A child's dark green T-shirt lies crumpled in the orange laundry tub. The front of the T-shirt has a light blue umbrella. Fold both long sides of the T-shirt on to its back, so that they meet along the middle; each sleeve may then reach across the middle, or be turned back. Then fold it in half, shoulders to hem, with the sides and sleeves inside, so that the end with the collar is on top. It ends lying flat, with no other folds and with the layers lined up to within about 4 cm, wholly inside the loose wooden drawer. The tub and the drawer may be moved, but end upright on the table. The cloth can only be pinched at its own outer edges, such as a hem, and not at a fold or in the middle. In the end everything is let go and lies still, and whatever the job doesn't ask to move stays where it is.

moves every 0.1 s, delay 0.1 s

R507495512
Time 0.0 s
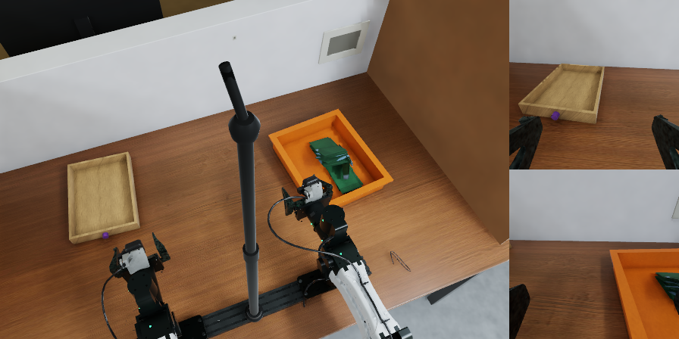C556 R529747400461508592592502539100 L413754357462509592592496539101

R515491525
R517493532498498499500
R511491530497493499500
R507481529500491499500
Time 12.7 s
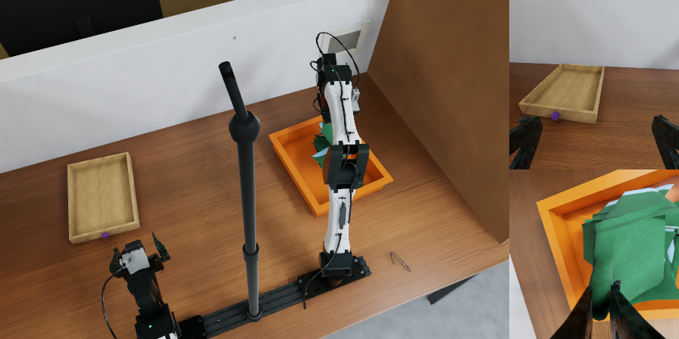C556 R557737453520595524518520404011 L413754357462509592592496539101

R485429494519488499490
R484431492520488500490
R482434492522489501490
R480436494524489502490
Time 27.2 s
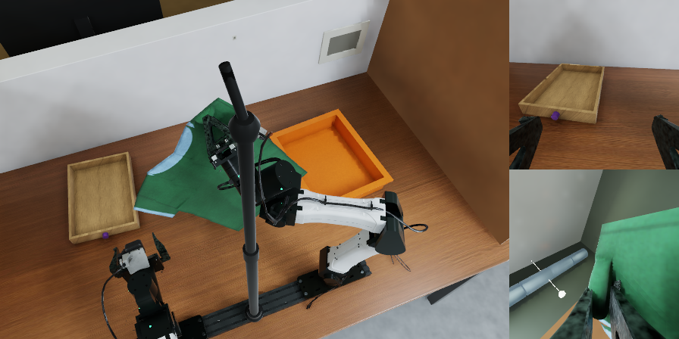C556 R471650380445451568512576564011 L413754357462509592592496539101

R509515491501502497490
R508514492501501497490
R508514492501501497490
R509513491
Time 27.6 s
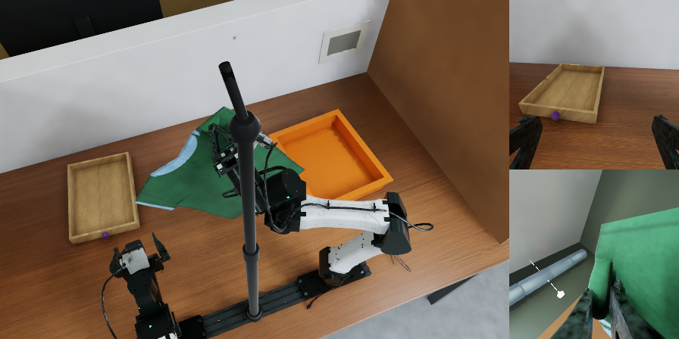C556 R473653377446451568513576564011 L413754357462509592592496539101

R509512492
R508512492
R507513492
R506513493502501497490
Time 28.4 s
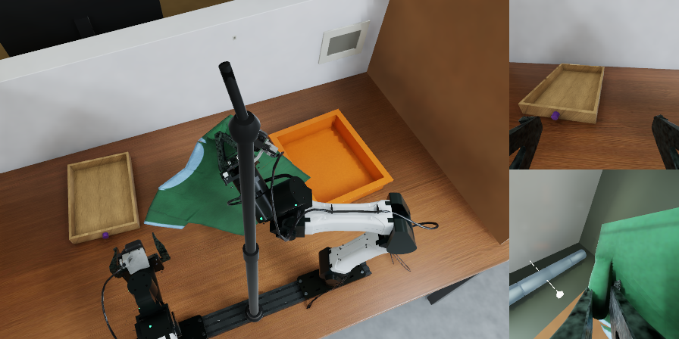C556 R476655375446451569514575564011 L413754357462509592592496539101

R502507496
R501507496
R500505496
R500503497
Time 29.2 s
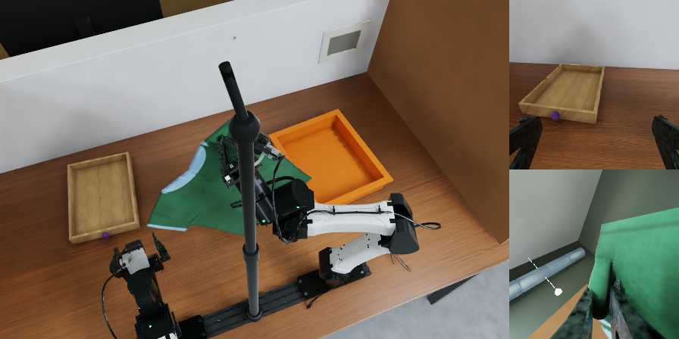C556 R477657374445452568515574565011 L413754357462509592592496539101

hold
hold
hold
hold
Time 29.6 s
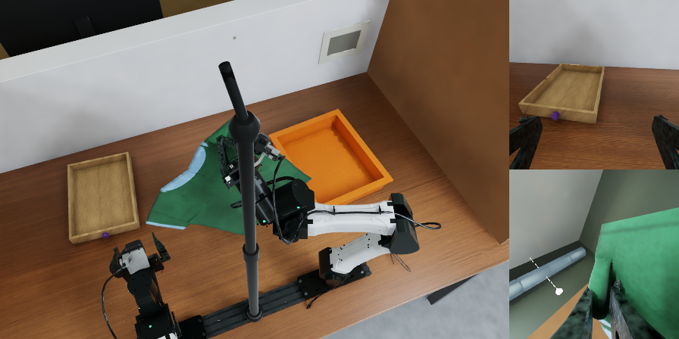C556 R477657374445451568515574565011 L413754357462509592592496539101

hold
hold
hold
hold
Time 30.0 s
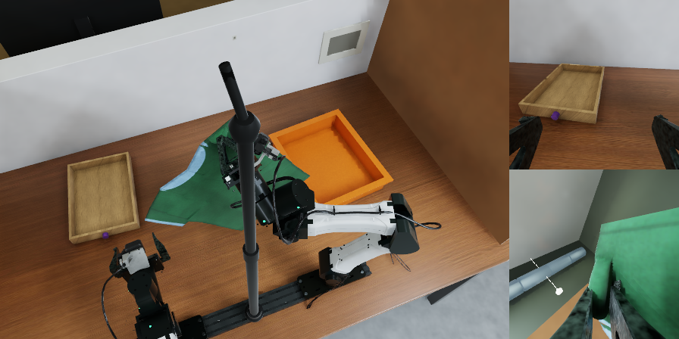C556 R477657374445451568515574565011 L413754357462509592592496539101

hold
hold
hold
hold
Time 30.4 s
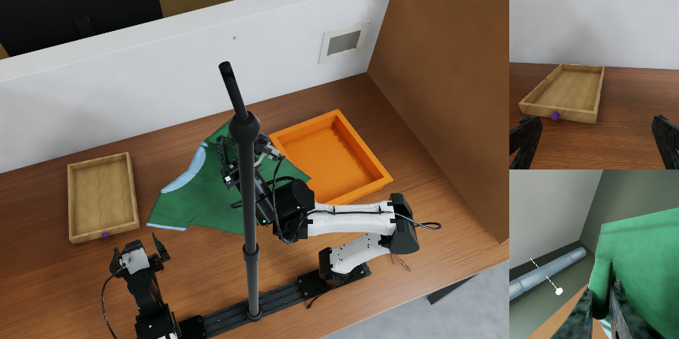C556 R477657374445451568515574565011 L413754357462509592592496539101

hold
hold
hold
hold
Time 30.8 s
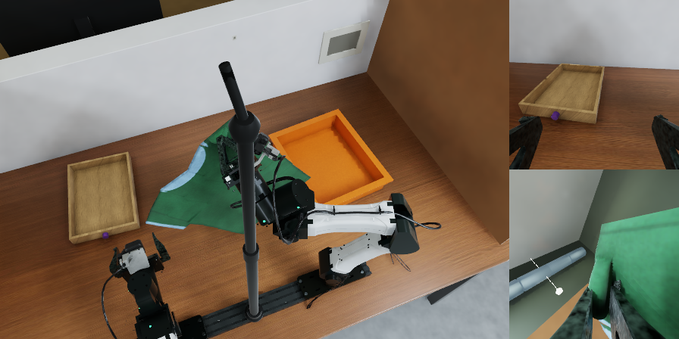C556 R477657374445451568515574565011 L413754357462509592592496539101

hold
hold
hold
hold
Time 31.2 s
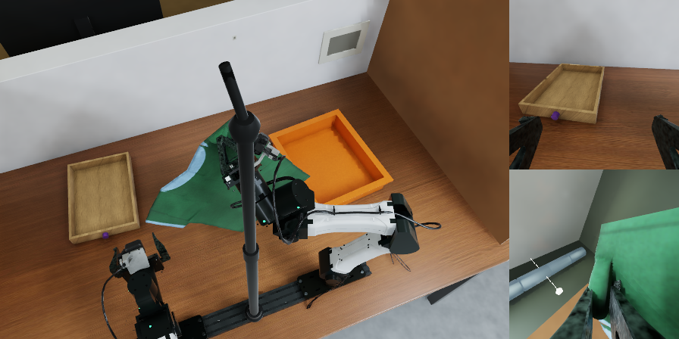C556 R477657374445451568515574565011 L413754357462509592592496539101

hold
hold
hold
hold
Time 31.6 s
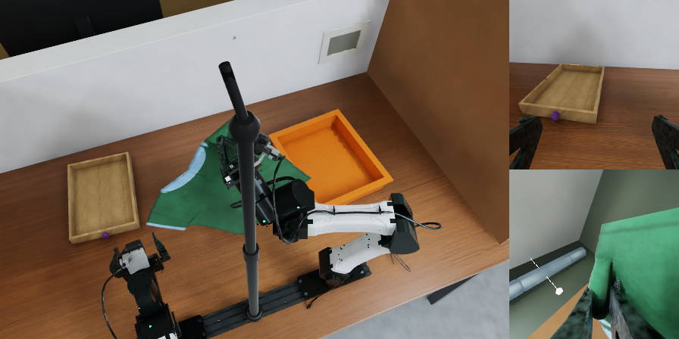C556 R477657374445451568515574565011 L413754357462509592592496539101

hold
hold
hold
hold
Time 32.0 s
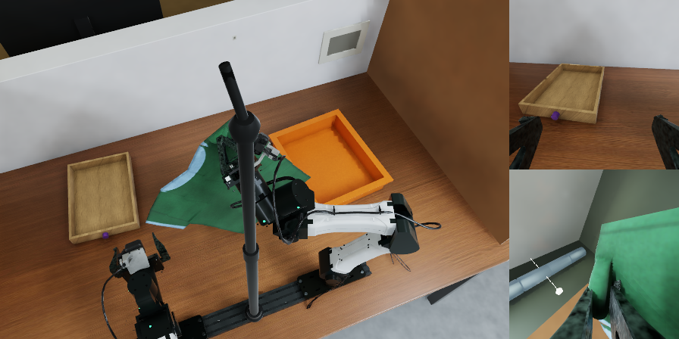C556 R477657374445451568515574565011 L413754357462509592592496539101

hold
hold
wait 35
R491505512497505504490
R483509523494509507490
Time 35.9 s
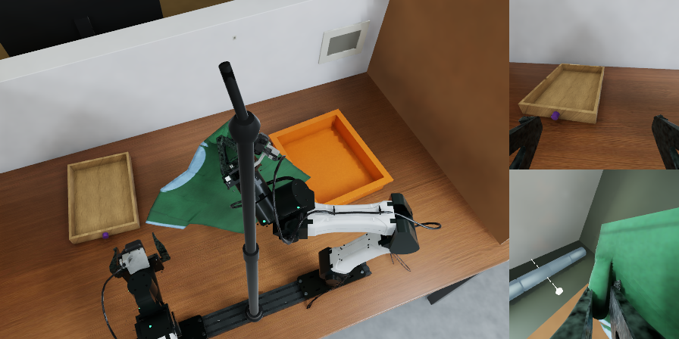C556 R477657374446450568513574565011 L413754357462509592592496539101

R476515529492511505490
R477515535491512506490
R484507538490514511490
R489502535491513512490
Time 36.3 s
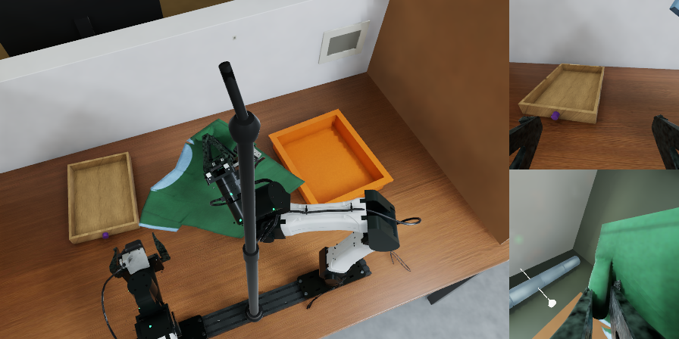C556 R468663383457452577515580559011 L413754357462509592592496539101

R488511535490510507490
R490517536489508503490
R494514532490506504490
R494517531490504503490
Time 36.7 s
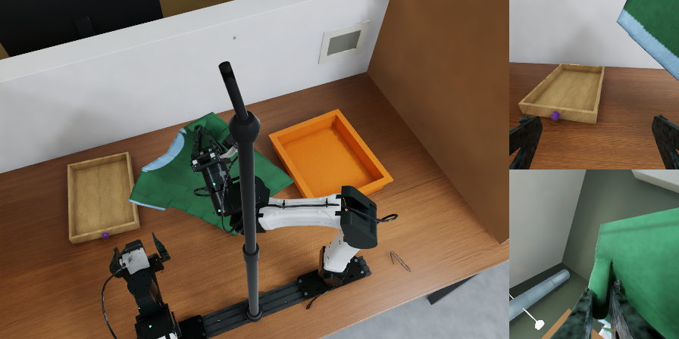C556 R463669391465458584519584550011 L413754357462509592592496539101

R493521532489503502490
R494519531490503502490
R494520531490502504490
R493521532490502503490
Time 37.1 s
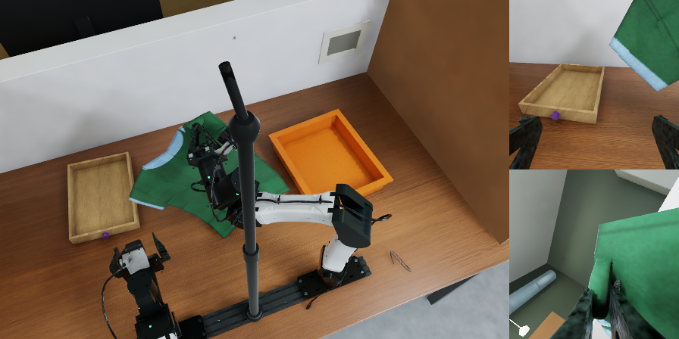C556 R460679400465469588524588541011 L413754357462509592592496539101

R494518530490502503490
R493519531490502504490
R493519532491502504490
R493517530492502504490
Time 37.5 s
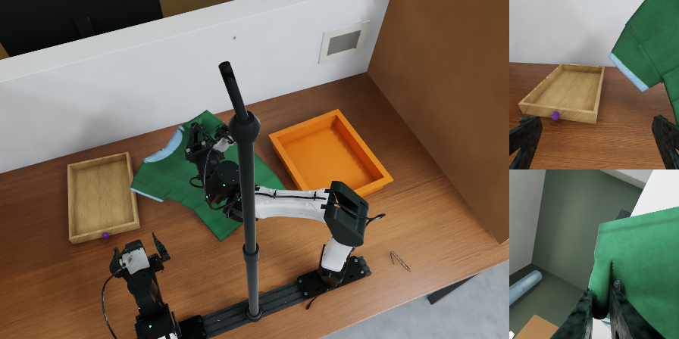C556 R458689408466480592528591530011 L413754357462509592592496539101

R491519530491502503490
R490519531491501502490
R491516530492501503490
R491518531492501503490
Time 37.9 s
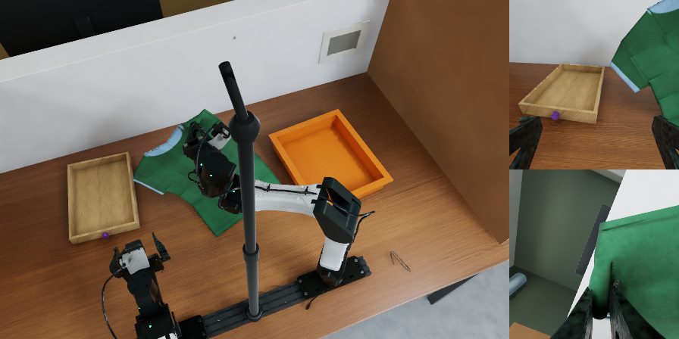C556 R455699417468491594533592520011 L413754357462509592592496539101

R489520532491501503490
R490518530492502502490
R490519531492502502490
R490520532491502502490
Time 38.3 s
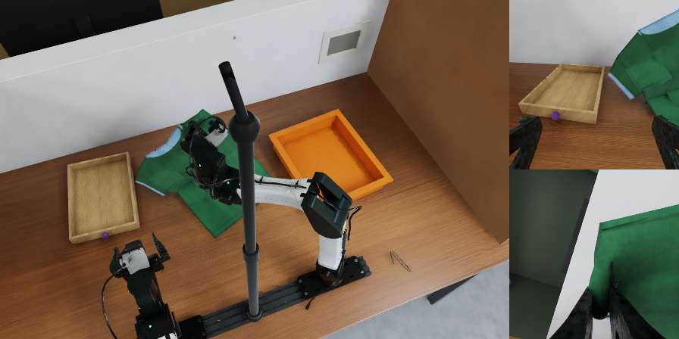C556 R452708425469502595536593510011 L413754357462509592592496539101

R492518532492502502490
R492520533492502503490
R492521533492502502490
R492520532492502501490
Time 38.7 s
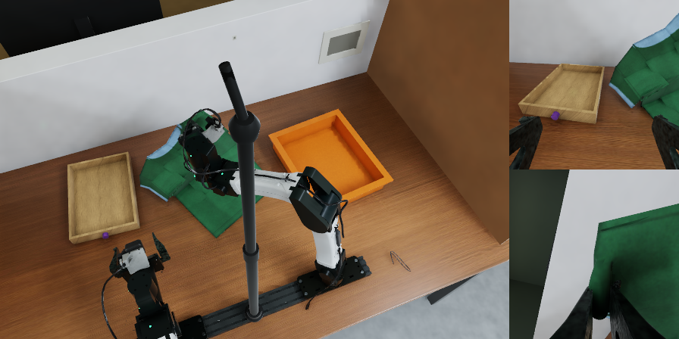C556 R449718434470514594540592499011 L413754357462509592592496539101

R493522533492502501490
R493523534492502501490
R494521532492502501490
R494523533492502501490
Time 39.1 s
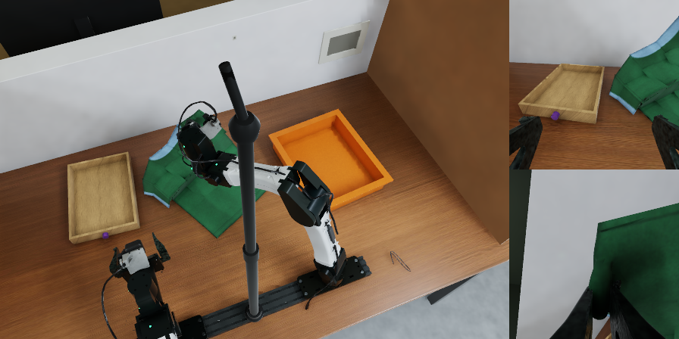C556 R446727441471523593542590491011 L413754357462509592592496539101

R493524534492502501490
R494522533493502501490
R495525534492502500490
R495526535492502499490
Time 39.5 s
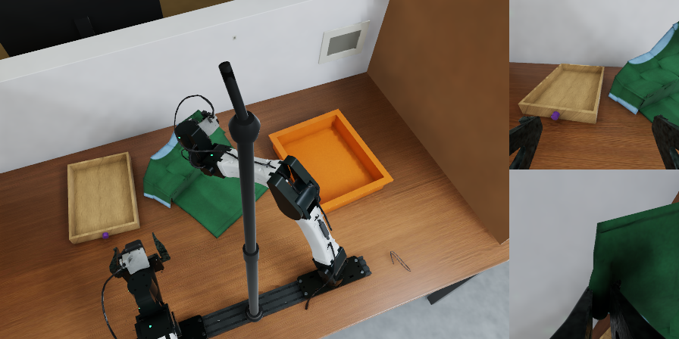C556 R444736449472533590545587482011 L413754357462509592592496539101

R495524533493502500490
R496526534492503500490
R496528535491503499490
R496525533493503500490
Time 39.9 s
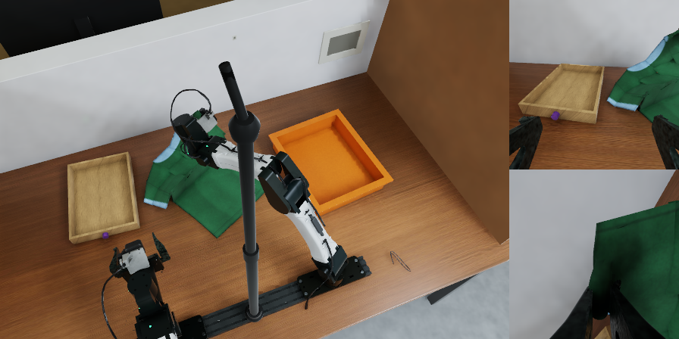C556 R442746457473543586549583473011 L413754357462509592592496539101

R498527534495502501490
R498529535496502502490
R500528533497502501490
R501532533498502502490
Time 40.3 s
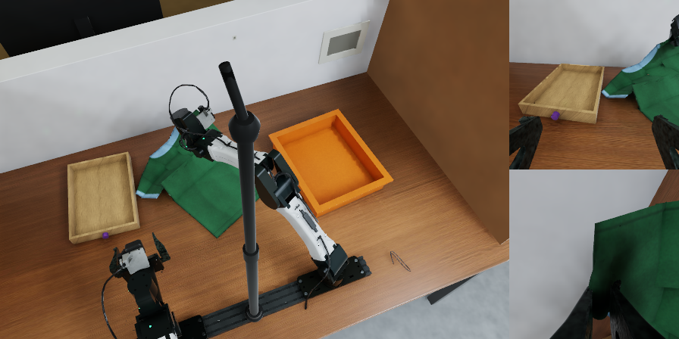C556 R439754466473549583549581468011 L413754357462509592592496539101

R502531533499501502490
R502528532500501503490
R504519525
R504515522
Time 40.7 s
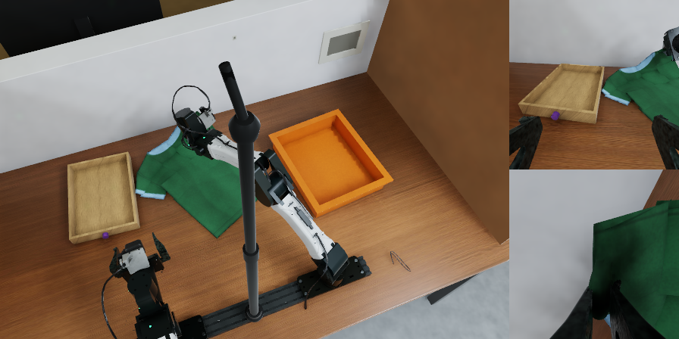C556 R438765473471550582548581467011 L413754357462509592592496539101

R502511520501501502490
R503512521
R505514520
R507513519
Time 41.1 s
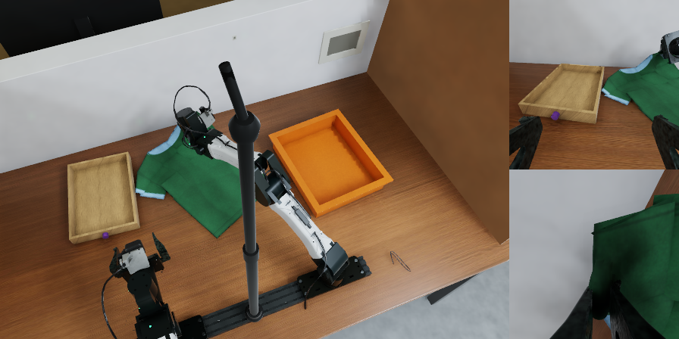C556 R437768477469550581546582467011 L413754357462509592592496539101

R507511517
R507510516501502500490
R507511515
R508513515
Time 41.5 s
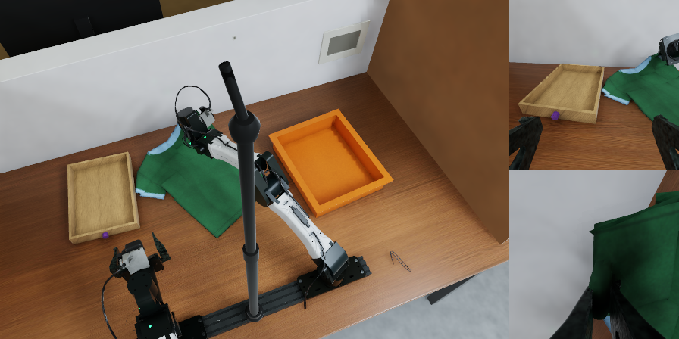C556 R436770479468549581545583467011 L413754357462509592592496539101

R508511514
R509508513
R509506511
R509504511501502499490
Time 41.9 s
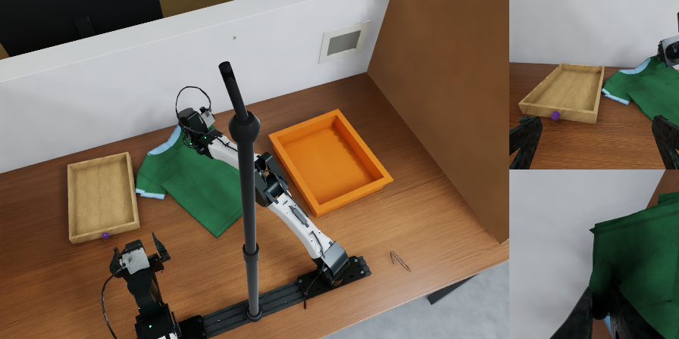C556 R436772481468549581545583467011 L413754357462509592592496539101

R509505510501503499490
R510505510501503499490
R509504509501503498490
R506502506
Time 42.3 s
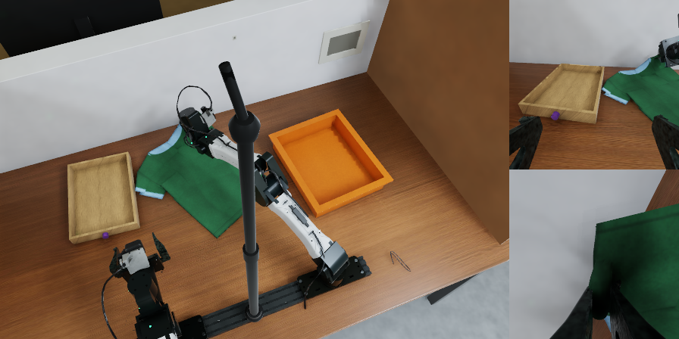C556 R437773482468549581544583467011 L413754357462509592592496539101

R503500503
hold
hold
hold
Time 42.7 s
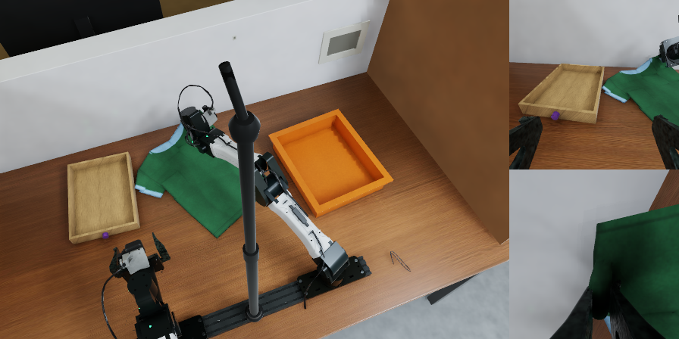C556 R438773483470548582545583467011 L413754357462509592592496539101

hold
hold
hold
hold
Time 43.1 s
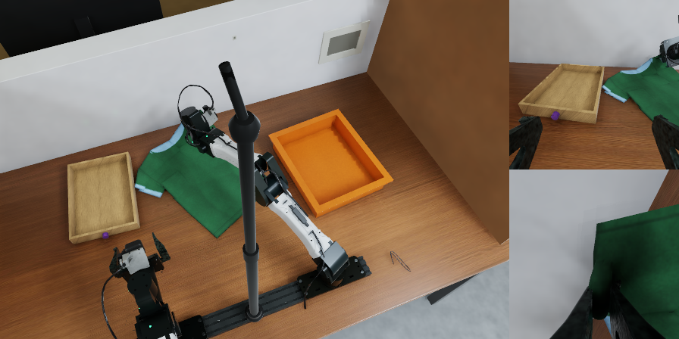C556 R438773484471548582545583467011 L413754357462509592592496539101

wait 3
R515502504500505501490
R529504508500511501490
R541508509499516500490
R549498513500519502490
R550488515503520503490
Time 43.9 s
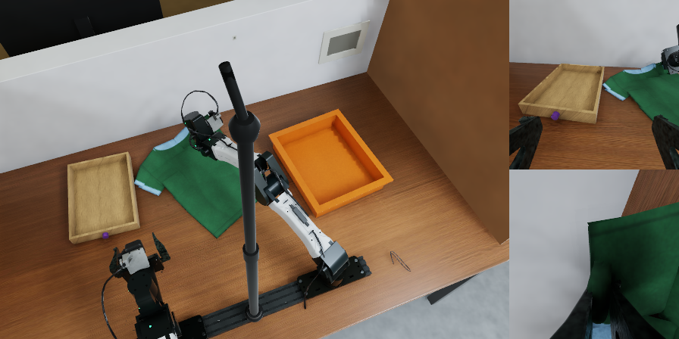C556 R445782485480551583545581461011 L413754357462509592592496539101

R548486513504519504490
R532481508504514504490
R529481506503513504490
R527481506503512505490
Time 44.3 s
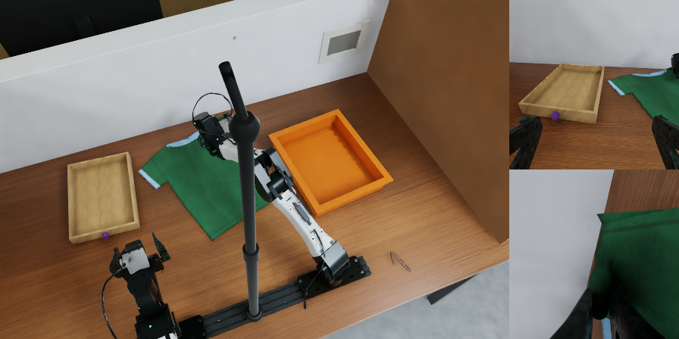C556 R458785489494551586539581455011 L413754357462509592592496539101

R529484506503511504490
R524482505503509504490
R521479505503508504490
R517476504504507504490
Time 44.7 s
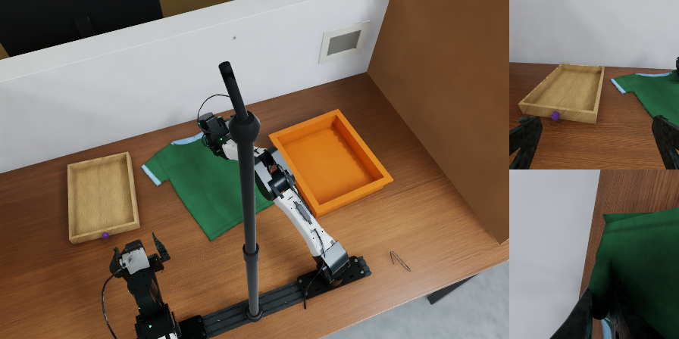C556 R465788491501551586535580452011 L413754357462509592592496539101

R516477504504507504490
R516478504503507504490
R516478504503506504490
R515479503503506503490
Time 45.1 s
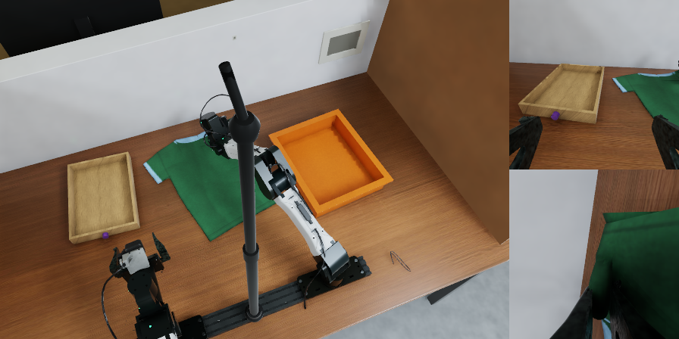C556 R468788492505550586532581451011 L413754357462509592592496539101

R515480502503506503490
R515480502503505503490
R512481501503504503490
R509478502503504503490
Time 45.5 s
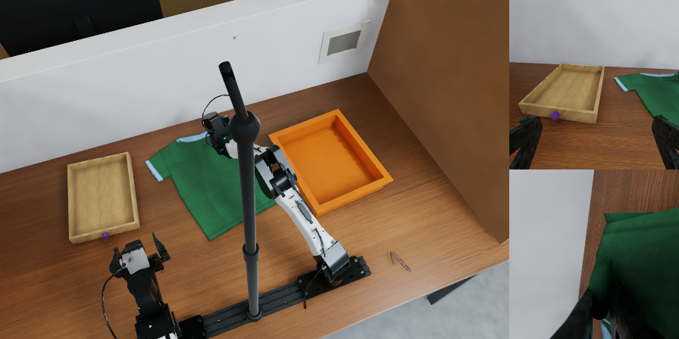C556 R471789492509550586531581450011 L413754357462509592592496539101

R506475501503503504490
R505475501503502504490
R504475501503502504490
R504475501503502503490
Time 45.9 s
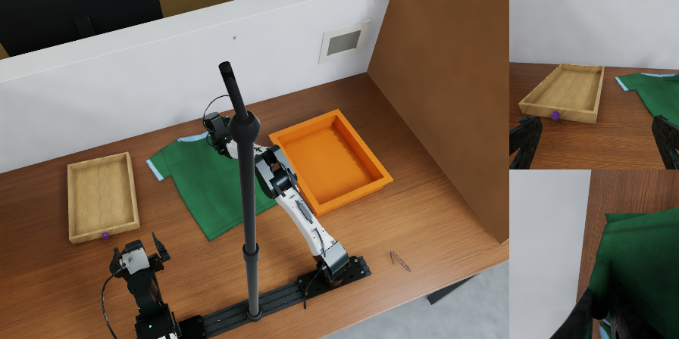C556 R472789492509550586530581450011 L413754357462509592592496539101

R504477501503502503490
R503484501502501502490
R503495500
R501503499
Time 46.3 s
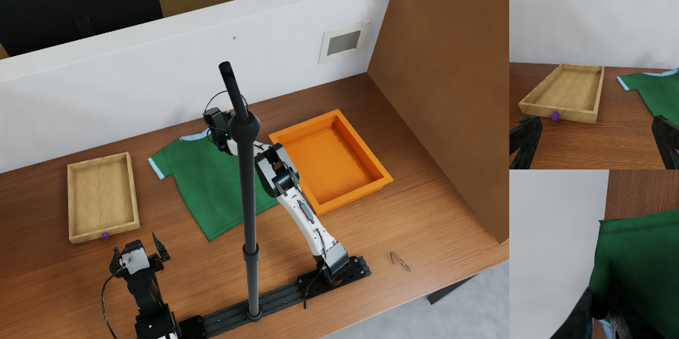C556 R473782493509548587527583452011 L413754357462509592592496539101

R500506499
R499503500
R499502500
R499503500
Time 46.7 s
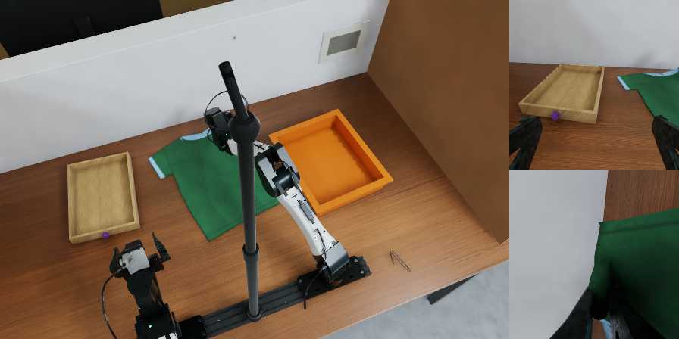C556 R473782493509548587527583451011 L413754357462509592592496539101

R499503500
R499503500
R499503500
R499503500
R499503500
R499502500500500500525
R499502500500500500525
R499503500500500500518
R499502500
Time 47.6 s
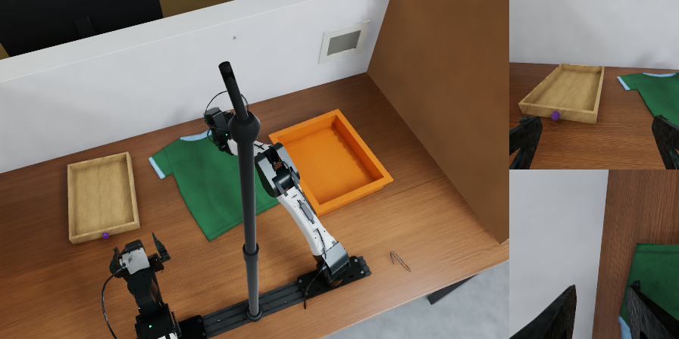C556 R473782493509548587526583452035 L413754357462509592592496539101

R500503500
R500503500
R500490493498498498500
R500479486497495496500
